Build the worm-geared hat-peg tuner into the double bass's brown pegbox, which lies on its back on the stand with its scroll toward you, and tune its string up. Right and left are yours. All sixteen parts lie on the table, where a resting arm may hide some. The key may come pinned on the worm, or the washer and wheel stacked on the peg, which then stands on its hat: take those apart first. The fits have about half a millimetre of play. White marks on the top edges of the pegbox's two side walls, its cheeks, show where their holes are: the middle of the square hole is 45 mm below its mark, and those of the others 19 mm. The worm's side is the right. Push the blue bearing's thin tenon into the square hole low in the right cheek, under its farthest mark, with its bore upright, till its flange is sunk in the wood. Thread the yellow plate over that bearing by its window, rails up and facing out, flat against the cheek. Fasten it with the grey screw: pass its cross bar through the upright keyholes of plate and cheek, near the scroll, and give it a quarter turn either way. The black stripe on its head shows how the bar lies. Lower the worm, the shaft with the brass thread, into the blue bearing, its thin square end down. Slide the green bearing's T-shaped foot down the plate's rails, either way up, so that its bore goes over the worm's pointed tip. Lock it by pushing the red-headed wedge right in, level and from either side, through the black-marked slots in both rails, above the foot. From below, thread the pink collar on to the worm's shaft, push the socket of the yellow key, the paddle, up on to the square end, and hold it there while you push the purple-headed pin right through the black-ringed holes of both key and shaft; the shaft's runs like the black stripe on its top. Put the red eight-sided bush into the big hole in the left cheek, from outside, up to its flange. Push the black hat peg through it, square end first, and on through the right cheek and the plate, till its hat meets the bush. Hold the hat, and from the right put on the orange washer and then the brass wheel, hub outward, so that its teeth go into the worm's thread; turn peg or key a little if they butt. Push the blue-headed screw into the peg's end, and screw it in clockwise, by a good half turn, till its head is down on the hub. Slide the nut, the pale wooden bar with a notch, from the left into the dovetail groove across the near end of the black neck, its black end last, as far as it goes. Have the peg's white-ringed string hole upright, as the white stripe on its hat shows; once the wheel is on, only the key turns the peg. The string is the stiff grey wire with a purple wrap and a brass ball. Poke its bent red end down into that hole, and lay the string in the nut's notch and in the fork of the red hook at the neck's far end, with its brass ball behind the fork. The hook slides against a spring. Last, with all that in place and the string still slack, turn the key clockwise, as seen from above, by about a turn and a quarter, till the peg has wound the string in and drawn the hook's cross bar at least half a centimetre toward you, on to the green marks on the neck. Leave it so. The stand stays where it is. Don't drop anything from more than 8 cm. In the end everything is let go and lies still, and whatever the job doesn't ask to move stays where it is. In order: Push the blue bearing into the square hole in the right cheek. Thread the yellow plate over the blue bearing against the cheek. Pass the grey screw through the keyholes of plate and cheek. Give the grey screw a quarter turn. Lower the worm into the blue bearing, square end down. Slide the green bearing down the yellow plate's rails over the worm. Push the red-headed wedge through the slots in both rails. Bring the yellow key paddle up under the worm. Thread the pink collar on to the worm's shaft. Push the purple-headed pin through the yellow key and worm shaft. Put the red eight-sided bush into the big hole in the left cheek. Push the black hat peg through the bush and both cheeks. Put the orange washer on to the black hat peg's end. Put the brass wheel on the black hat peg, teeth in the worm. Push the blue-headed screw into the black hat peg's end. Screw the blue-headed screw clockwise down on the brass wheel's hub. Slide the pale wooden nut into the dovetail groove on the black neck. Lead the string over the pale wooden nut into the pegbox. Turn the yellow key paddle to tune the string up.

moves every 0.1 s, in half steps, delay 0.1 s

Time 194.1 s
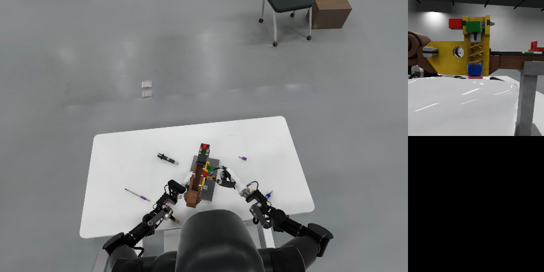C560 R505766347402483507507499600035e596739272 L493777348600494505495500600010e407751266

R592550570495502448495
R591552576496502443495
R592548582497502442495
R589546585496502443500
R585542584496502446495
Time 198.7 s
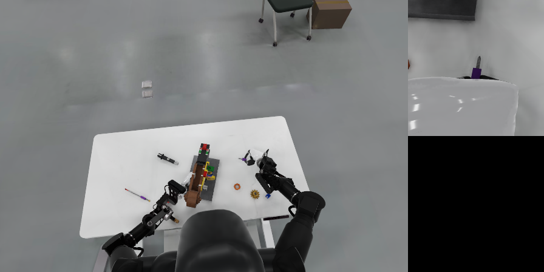C560 R548798381436577503510505599012e589723297 L493776347600495506494500600010e407751265

R437432423496478502492
R434434427498478503492
R440438433498480503492
R442446440498482503492e511454505
R449450447499484502492e505450511
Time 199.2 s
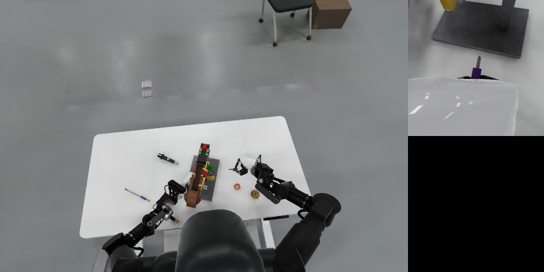C560 R532784361435575487492510599011e597715293 L493776347600495506494500600010e407751265

R469458481503492502492
R486476502
R496492502
R494494501
R494494501
R494494501
R494494501
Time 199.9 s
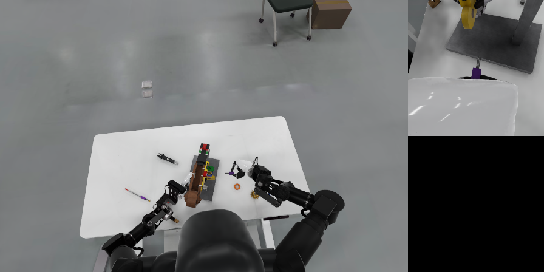C560 R526778354435574482485511598011e598709294 L493776347600495506494500600010e407751265

R496496502
hold
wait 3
R495496494498500499492
R489492488
R486490485497498498492
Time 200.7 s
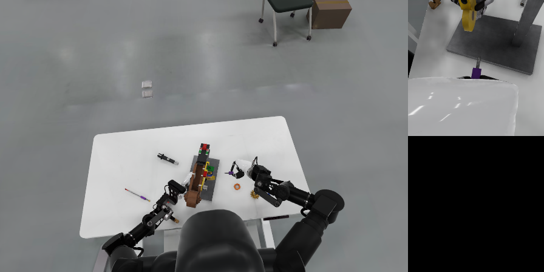C560 R525777354435574482485511598011e598708295 L493776347600495506494500600010e407751265

R489490488e491466516
R489484495498500499492
R488480499
R491488496
R493492495
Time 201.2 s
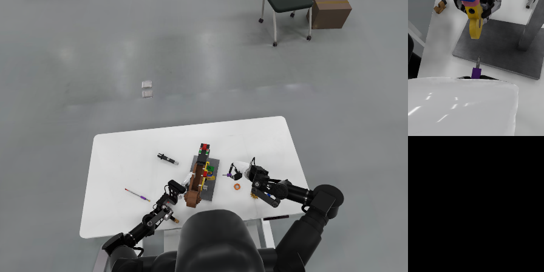C560 R523775351436574480485514598011e596703297 L493776347600495506494500600010e407751265

R495494497498500499492e489470512
R496496495e488466514
R489482505
R491488499500498500492
R496496492
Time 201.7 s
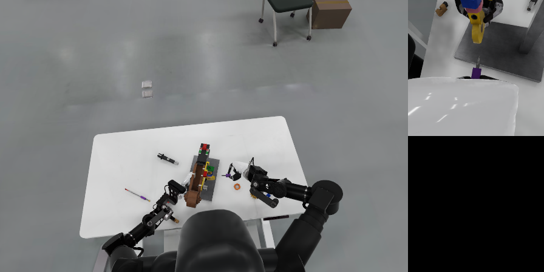C560 R522774349436574479486515598011e594697299 L493776347600495506494500600010e407751265

R496496495e486470510
R496498495498500499492e484464513
R489482505
R491490499
R496498495498500499492
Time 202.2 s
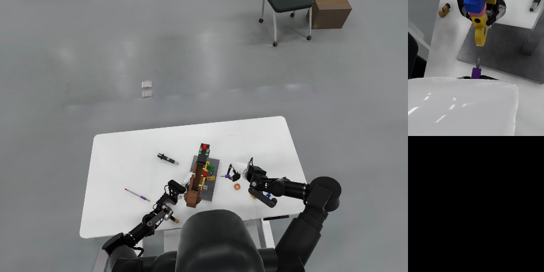C560 R521773348437574478485517598011e592692301 L493776347600495506494500600010e407751265

R496498495e483470510
R496496495e480464511
R488482504
R491492499501500498492
R496498495
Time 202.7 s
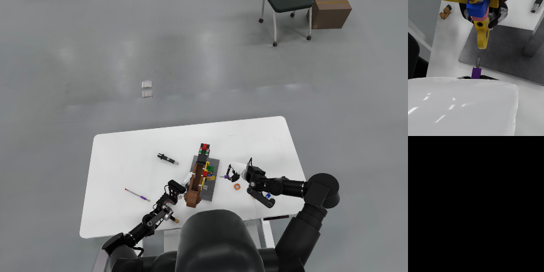C560 R520772347437575478486517597011e589688302 L493776347600495506494500600011e407751265

R496498495e481472506
Re484472506
R491488506
R497496500
hold
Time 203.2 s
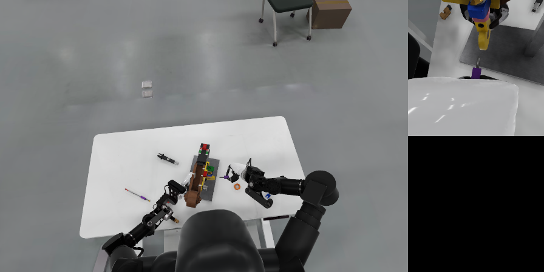C560 R519772347438575478487518597011e587684303 L493776347600495506494500600011e407751265

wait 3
R497492500
R492482501500502500492
R482470502500504500492
R476464500500504500492e469456505
R467476501e458458512
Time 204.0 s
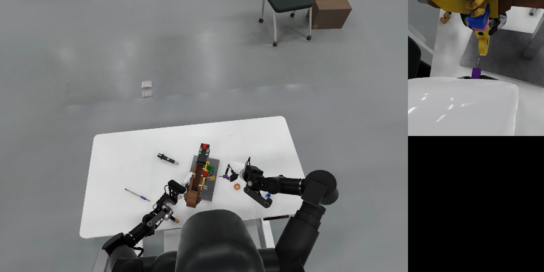C560 R518769346437575478489519598011e585682304 L493776347600495506494500600011e407751265

R455480508
R463494503
R474500502
R487500501e472482505
R496500499e480480501
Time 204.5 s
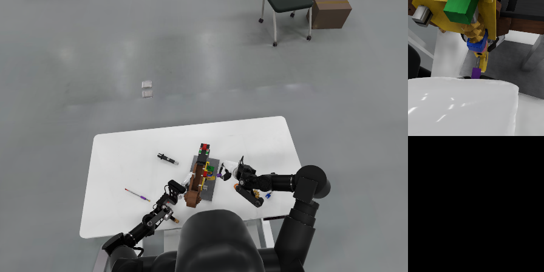C560 R511766347437575479489519598011e578678306 L493776347600495506494500600011e407751265

R492492504
R496498502
hold
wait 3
R493500500
R487500498502502501492
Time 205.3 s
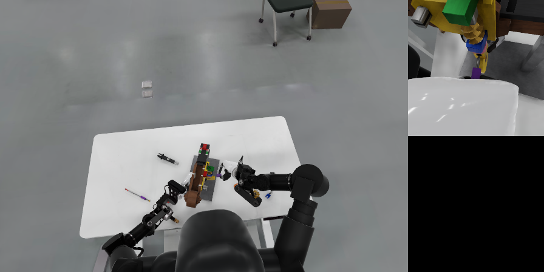C560 R510766347437575479489518598011e576675306 L493776347600495506494500600011e407751265

R487502498
R485502497e466478503
R491502499e472478502
R492494501
R496496499
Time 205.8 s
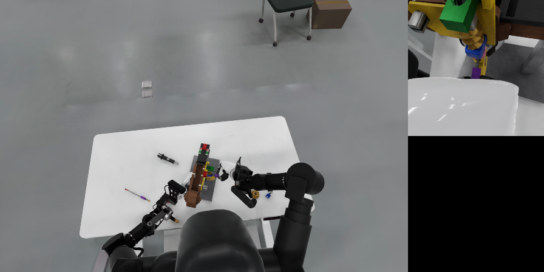C560 R507766347437575480490518598011e571673307 L493776347600495506494500600011e407751265

R497498500
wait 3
R490498500
R484498501
R488500499
R496500499e486490500
Re488490499
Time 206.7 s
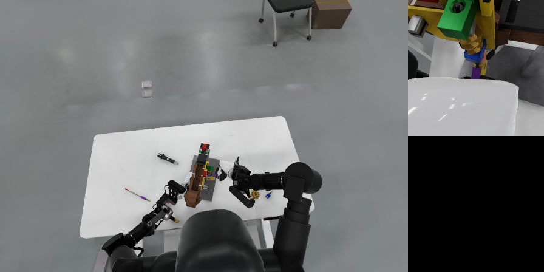C560 R506766347437575480490517598011e569673308 L493776347600495506494500600011e407751265

hold
hold
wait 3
R493500500
R487500501
R486500500
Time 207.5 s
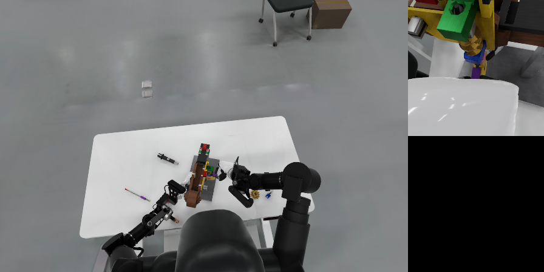C560 R505766347437575480490517598011e567672308 L493776347600495506494500600011e407751265

R484500498e473486500
R488500499e477486498
R490496498
R492498497
R491498499
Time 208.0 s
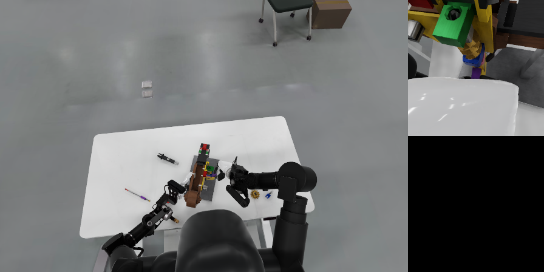C560 R504766347437575481491518598011e564670308 L492776348600495506494500600011e407751265

R491498499
R492498497
R492498497
R491498499
R491498499
R492498497
R494496498
R494498498
R494498498
R494498498 L503500500500500500520
R494498498 L503500500500500500520
R496498499 L502500501500500500512
L496504502
L496504502
L496502502
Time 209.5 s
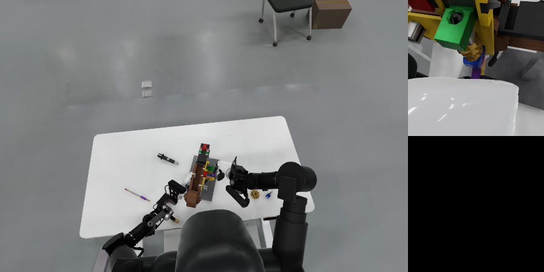C560 R503766347437575480490518598011e564670308 L493776347600494506494500600022e407751265

L496502502
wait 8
L483500503
L466500503
L456500503
L457498502
L474498502
L490498500
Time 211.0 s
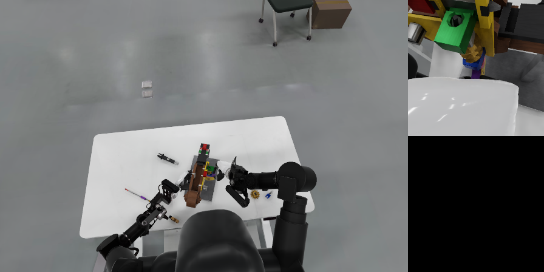C560 R503766347437575480490517598011e564670308 L485776348600495506494500600023e403749264

hold
hold
L501496498
L501496498
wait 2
R500500500500500500521
R501500498500500500521
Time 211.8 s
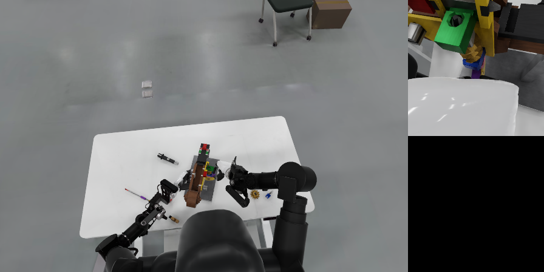C560 R503766347437575480490517598012e564670308 L484776348600495506494500600023e402749264

R501502498498500499513
R506504499498502499505
R504502501
R503502500
R503504500
